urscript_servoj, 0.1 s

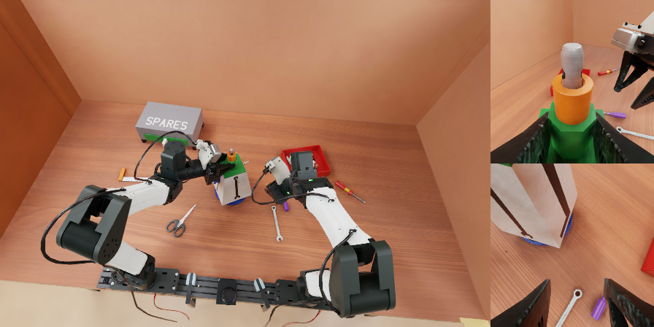R joints 14 76 47 -29 -19 -26, 302 -121 143, 42 43 -80, 71 -71 -2, 47. L joints -17 86 36 35 46 13, 344 27 207, 46 -87 -19, -89 -46 -2, 34. Camera -132 -47 920, 55 3 -83, 9 -100 2
servoj([0.2415, 1.3202, 0.8273, -0.5138, -0.3377, -0.4538]) # right
rq_move(126) # right
servoj([-0.2921, 1.5082, 0.6241, 0.6156, 0.7993, 0.2202]) # left
rq_move(162) # left

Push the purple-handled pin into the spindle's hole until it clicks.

servoj([0.2218, 1.2309, 0.5271, -0.1941, -0.0596, -0.0776]) # right
rq_move(124) # right
rq_move(182) # left
